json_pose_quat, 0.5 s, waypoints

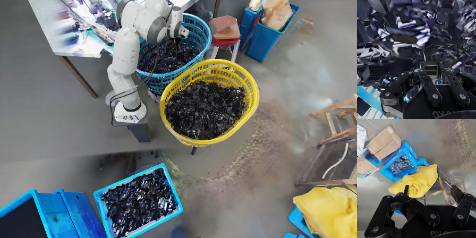R 320 -617 974, 45 -11 -88, 28 96 2, 88. L 446 806 667, 0 0 -100, -6 100 0, 30. Camera 71 -149 1688, 15 37 -92, 93 -38 0
{"right": {"position": [0.320, -0.617, 0.974], "rotation": [0.240, 0.140, 0.960, -0.022], "gripper": 0.088}, "left": {"position": [0.446, 0.806, 0.667], "rotation": [0.000, -0.030, 1.000, 0.001], "gripper": 0.030}}

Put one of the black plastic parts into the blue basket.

{"left": {"position": [0.446, 0.806, 0.663], "rotation": [0.002, -0.030, 1.000, -0.001], "gripper": 0.000}}
